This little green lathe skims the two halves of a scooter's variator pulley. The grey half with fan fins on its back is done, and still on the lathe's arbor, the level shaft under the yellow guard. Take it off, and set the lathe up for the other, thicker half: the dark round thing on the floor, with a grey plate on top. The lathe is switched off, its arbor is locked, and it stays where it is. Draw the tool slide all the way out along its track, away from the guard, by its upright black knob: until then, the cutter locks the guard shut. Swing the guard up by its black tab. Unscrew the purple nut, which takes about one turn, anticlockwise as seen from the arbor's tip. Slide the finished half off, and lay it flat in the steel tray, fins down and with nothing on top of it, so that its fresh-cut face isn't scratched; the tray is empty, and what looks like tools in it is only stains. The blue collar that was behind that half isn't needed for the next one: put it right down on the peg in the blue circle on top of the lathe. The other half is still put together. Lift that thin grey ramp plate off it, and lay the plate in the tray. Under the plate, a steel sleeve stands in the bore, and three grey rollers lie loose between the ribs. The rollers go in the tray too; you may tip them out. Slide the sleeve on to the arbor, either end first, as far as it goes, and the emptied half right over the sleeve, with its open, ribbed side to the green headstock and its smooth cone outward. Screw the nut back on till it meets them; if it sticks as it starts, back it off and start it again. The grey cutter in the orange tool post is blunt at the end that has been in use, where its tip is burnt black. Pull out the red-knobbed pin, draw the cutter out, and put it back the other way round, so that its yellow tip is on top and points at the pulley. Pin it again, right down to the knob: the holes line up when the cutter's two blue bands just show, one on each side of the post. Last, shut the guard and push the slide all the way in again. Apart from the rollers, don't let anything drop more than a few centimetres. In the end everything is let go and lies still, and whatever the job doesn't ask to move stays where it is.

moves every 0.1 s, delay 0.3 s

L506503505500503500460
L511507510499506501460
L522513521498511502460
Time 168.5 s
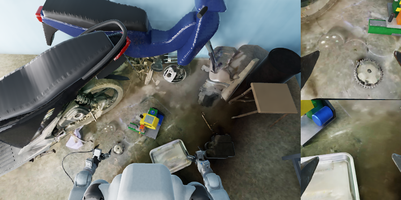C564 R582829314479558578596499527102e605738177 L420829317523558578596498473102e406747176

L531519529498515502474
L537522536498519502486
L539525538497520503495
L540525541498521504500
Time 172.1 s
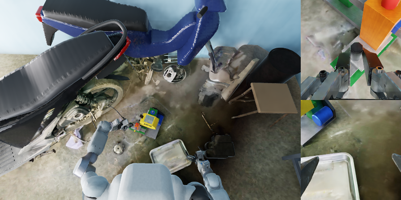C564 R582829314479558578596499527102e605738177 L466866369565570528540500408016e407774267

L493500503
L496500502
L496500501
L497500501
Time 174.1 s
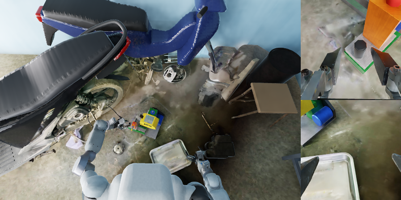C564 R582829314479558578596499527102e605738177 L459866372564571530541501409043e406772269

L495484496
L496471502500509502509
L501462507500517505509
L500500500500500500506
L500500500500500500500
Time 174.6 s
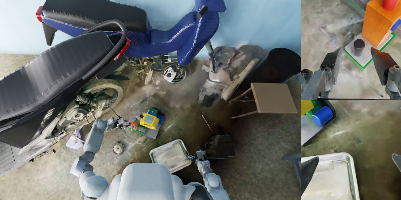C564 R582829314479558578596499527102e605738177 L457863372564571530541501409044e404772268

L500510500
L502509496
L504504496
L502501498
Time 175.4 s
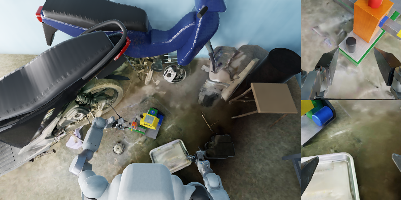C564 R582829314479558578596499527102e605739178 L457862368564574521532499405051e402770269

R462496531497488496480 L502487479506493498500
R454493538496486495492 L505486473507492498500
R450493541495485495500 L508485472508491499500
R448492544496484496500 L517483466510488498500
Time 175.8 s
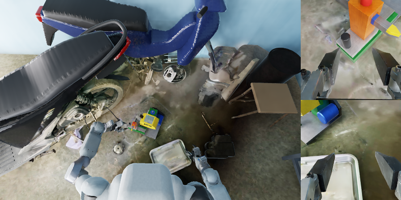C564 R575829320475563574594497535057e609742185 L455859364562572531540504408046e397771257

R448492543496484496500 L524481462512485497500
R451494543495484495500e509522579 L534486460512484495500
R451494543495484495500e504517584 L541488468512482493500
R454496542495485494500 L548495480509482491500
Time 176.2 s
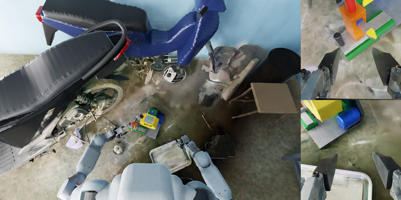C564 R555828336464570562584495554053e616753208 L456853354555566552556517419046e395771234

R452497541495485495500 L551501489507483490500
R459501538496485492500 L553505496507484489500
R459503537496486493500e488461598 L553511497506484489500
R457506533496487494500 L546514503506488494500
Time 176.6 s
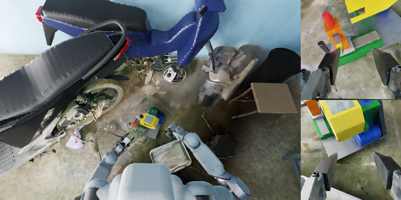C564 R533826352456577546569497572053e619756244 L470850344542551575578523441046e408774211

R457507532497488494500 L539515509505491498500e532514517
R456510526496490495500e459482562 L527514520505495505500e515514531
R457511525496491495500e454485555 L524514525505500509500
R459512523497491495500 L516512524504501509500
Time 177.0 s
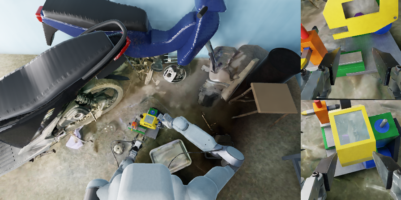C564 R514826365454583532553497585053e614743281 L488853346529538588590519461046e430781208

R460512522497492496500 L512511519502500507500
R472510517498495497500 L508507509501500504500e493504522
R483507514499497497500e472486521 L506502502e484501517
R495505508e487487513 L504501499
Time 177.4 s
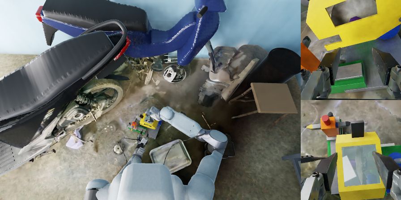C564 R494830374455587520540500592053e597739302 L495858355522535591588532466046e435786219

R501501505 L505500499
R503501501 L504500500
R502501500 L504500500
L503500500
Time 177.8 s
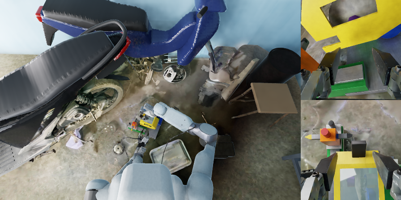C564 R487832378456588516536500593053e586736310 L496859356521535591588535466046e432787224

L503500500
L503500500
L503500500
hold
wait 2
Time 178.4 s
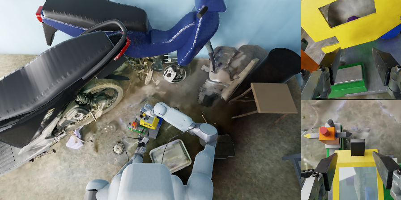C564 R488833378456588517536500593053e586735310 L497859356522535591588535466046e433787225

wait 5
R495509504
R490518508501501500500
R488523505
R490524503e481503505
R496514503500500500461e488498505
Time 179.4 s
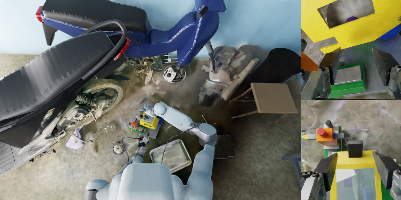C564 R487834380456588517536500593053e584736311 L497859356522535591588534466046e433787225

R501505503500500499461
R501500502500500500472
R499500499500500500488
R499500499500500500488
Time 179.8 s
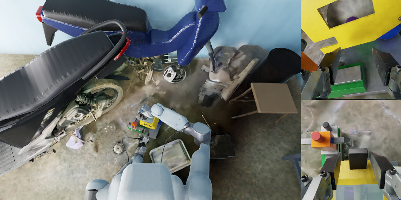C564 R483841381456588518536500593034e578738312 L497859356522535591588534466046e433787225

R499500499500500500488
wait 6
R503493498501500502505
R506486497501500504500
R512479494502499506500
R517474492502499507500
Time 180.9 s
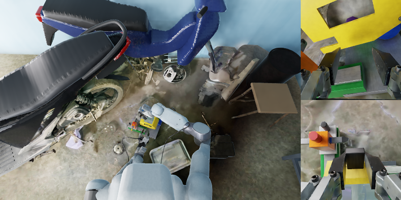C564 R484841381456588518537499593026e579737312 L497859356522535591588534466046e433787225

R524470489503500509500e544482485
R529469487504500510500e548481480
R535473485504499509500
R538477484504499510500
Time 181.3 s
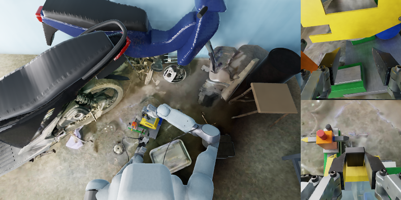C564 R489832379448583521537500593026e592735307 L497859356522535591588534466046e433787225

R541484483504500510500
R543489482503500510500
R544496482503500510500
R545501482504500510500e527504461
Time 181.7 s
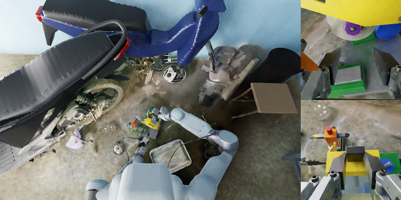C564 R504820373436572526536499593026e611729296 L497859356522535591588534466046e433787225

R544509482503500509500e521507464
R544514482503500509500
R538518484502500508500
R535522486501500507500
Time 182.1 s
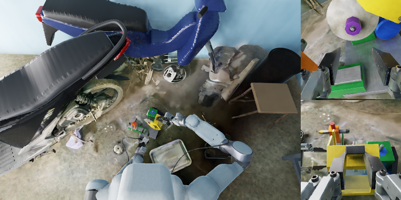C564 R521818367425559530536499593026e623728281 L497859356522535591588534466046e433787225

R527522489501500506500
R525523489501500504500
R519521491501500503500
R515518493500501502500
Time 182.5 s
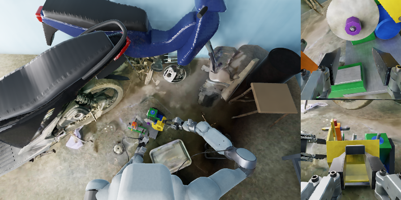C564 R534822361418547532536499593026e627731273 L497859356522535591588534466046e433787225

R508509498
R504504500e499506497
Re499505498
hold
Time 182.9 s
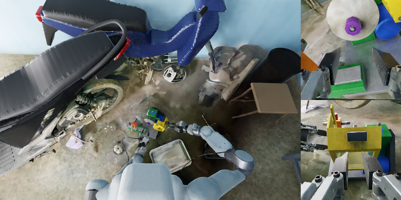C564 R541829358416543533537500593021e626734271 L497859356522535591588534466046e433787225

hold
hold
R500501501500499500524
R500501500500499500524
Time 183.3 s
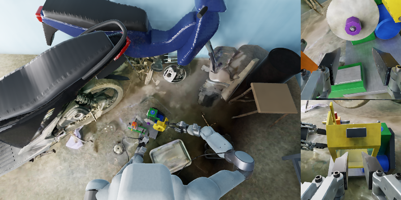C564 R542829358416543533537500593021e626735270 L497859356522535591588534466046e433787225

R500500501500500500516
hold
hold
hold
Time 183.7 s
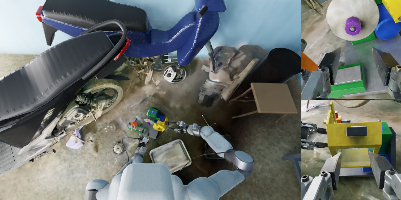C564 R542829358416543533536500593042e626736270 L497859356522535591588534466046e433787225

hold
R498493502500500498500
R495487502499500497500
R492482503499500496500
R490482502499500495500
R488489502
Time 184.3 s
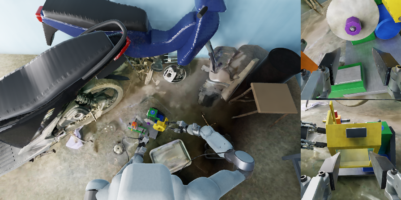C564 R541828358417545533536500593044e626734270 L497859356522535591588534466046e433787225

R488498502
R493504500499499499466
R498503499499499499467
R501501500500500500477
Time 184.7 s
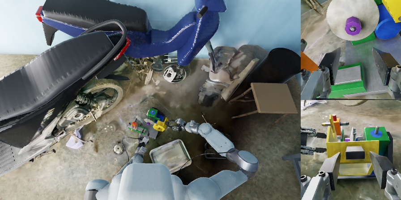C564 R538823360419549532537499593044e628731270 L497859356522535591588534466046e433787225

R500501498500500500485
R500501498500500500485
R500501498500499500485
R500501498
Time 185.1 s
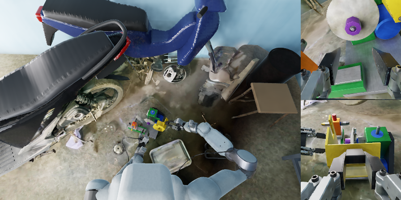C564 R537824361419550532537499593026e627731271 L497859356522535591588534466046e433787225

R500501498
R504503496501500504490
R508506495502500507490
R510509494503500509490
R511509494504499510490
R511510494503500509490
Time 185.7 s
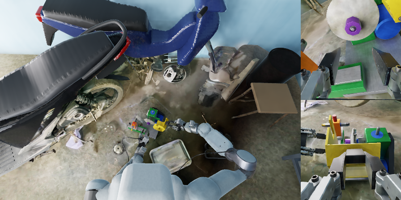C564 R538824360418547533537499593026e627733271 L497859356522535591588534466046e433787225

R510510495503500508490
R506506496501500505490e494516494
R503503497e498509494
R500501498
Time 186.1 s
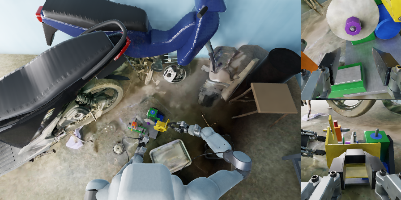C564 R542827359412533535537499593026e624739270 L497859356522535591588534466046e433787225

R500501498
R500501498
R500501498
R500501498
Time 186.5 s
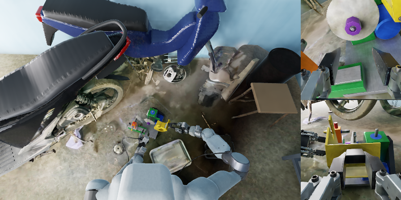C564 R542828358411530535537500593026e623742269 L497859356522535591588534466046e433787225

R500501498
R500501498500499500525
R500501498500499500525
R500501500500500500519
R500500501500501500505
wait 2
